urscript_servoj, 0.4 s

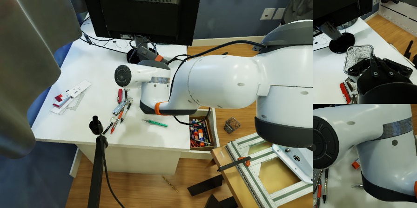R joints 100 59 -53 -104 1 135 -63, 478 401 111, 49 -51 -70, -80 -59 -13, 3. Camera -115 606 800, 54 -18 -83, -32 -95 0
servoj([1.7485, 1.0353, -0.9182, -1.8174, 0.0121, 2.3624, -1.0922])
rq_move(247)

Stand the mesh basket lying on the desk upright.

servoj([1.7664, 1.0709, -0.9458, -1.7928, -0.0053, 2.3155, -1.0657])
rq_move(255)
